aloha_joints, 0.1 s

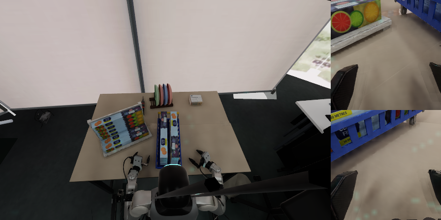R joints -3 -32 -13 -1 27 12 51, 283 -174 43, 69 69 -22, 68 -72 -15, 82. L joints 6 21 10 -24 -15 20 -20, 293 174 38, 91 -31 -27, -32 -95 0, 82. Camera -87 48 1020, 62 -3 -79, -3 -100 2
[0.100, 0.371, 0.177, -0.421, -0.259, 0.352, -0.344, 1.00, -0.057, -0.551, -0.229, -0.010, 0.478, 0.207, 0.892, 1.00]

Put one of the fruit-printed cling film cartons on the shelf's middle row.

[0.112, 0.382, 0.178, -0.419, -0.237, 0.307, -0.355, 0.76, -0.066, -0.592, -0.234, -0.030, 0.475, 0.215, 0.912, 0.68]
